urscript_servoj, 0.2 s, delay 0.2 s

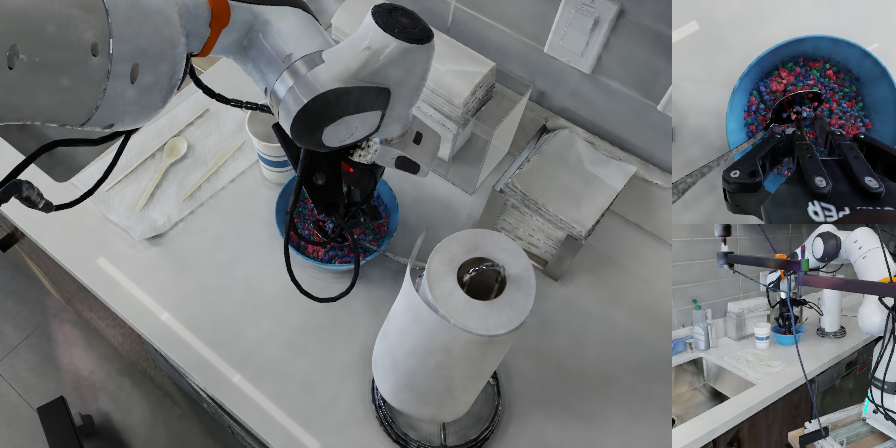R joints -1 44 1 -83 1 117 5, 671 2 44, -19 2 -98, 10 99 0, 23. Camera 417 -410 825, 27 44 -85, 86 -51 1
servoj([-0.0254, 0.7714, 0.0258, -1.4455, 0.0127, 2.0451, 0.0833])
rq_move(189)

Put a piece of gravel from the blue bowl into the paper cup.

servoj([-0.0186, 0.7593, 0.0192, -1.4794, 0.0132, 2.1271, 0.1106])
